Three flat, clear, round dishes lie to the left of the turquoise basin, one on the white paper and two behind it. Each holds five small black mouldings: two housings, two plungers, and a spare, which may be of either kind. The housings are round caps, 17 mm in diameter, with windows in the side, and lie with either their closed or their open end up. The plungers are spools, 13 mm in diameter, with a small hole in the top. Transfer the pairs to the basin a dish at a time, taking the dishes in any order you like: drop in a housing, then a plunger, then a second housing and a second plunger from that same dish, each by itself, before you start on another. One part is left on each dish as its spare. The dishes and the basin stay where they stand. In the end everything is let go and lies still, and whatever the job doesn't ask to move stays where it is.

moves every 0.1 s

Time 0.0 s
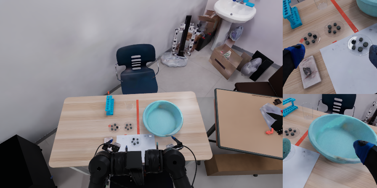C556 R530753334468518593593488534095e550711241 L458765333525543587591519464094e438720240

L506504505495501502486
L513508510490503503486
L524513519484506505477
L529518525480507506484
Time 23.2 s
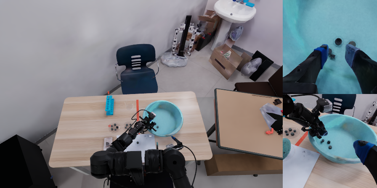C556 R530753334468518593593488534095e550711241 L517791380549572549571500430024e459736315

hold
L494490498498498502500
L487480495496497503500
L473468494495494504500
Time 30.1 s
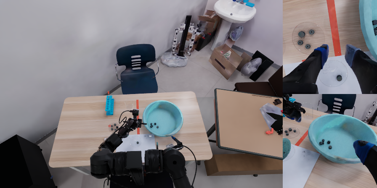C556 R530753334468518593593488534095e550711241 L483784374506591541600497491024e443738312

L455525495494475502500
L457529495495475502500e508512480
L466530496495478502500e517511482
L479531493494481500500
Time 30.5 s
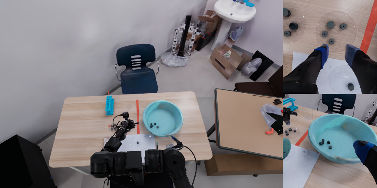C556 R530753334468518593593488534095e550711241 L468794372492593536597500522024e445741307

L492525495497490499500
L495521498499496500500
L499514497
L500506498
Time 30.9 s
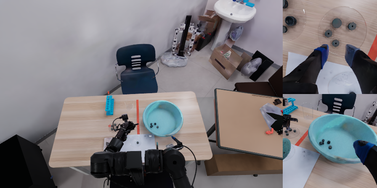C556 R530753334468518593593488534095e550711241 L466800372490594534596500528024e448741306

hold
hold
hold
L500506499
L501511499
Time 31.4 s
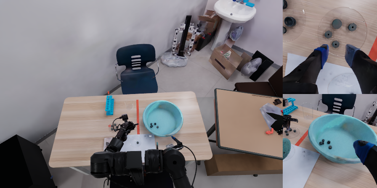C556 R530753334468518593593488534095e550711241 L466801372490593534596500528024e449741306

L501513498
L500513498
L499510499
L499508499
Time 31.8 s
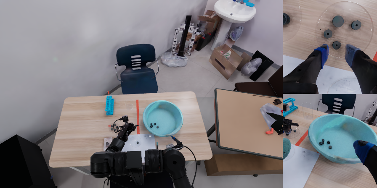C556 R530753334468518593593488534095e550711241 L466806371490594533596500528024e451741306

L500505499
L500503499
L500501500500500500483
L500500500500500500483
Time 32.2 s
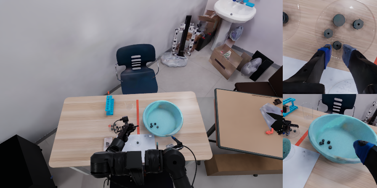C556 R530753334468518593593488534095e550711241 L466807371490594533596501528014e451741306

L500500500500500500492
hold
hold
hold
L504491499501502500490
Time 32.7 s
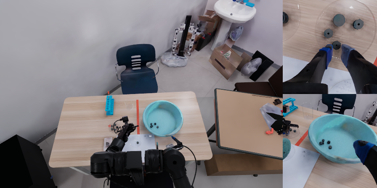C556 R530753334468518593593488534095e550711241 L466807371490594533596501528012e451741306

L508482498501505499490
L520471497506514499490
L527466493509521499490
L539464488509525497490
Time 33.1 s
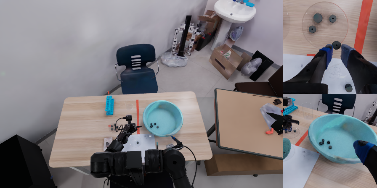C556 R530753334468518593593488534095e550711241 L475796369500591541600496508012e448743303

L544464489510526497490e499504488
L549466490510526497490e505503492
L552471488509525496490
L556476491510526497490
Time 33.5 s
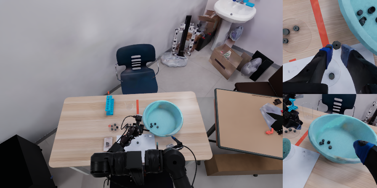C556 R530753334468518593593488534095e550711241 L494784366520585549596493472012e449743301

L556480494510526497490
L557493501510526497490
L555506506510525498490
L543522509508523499490
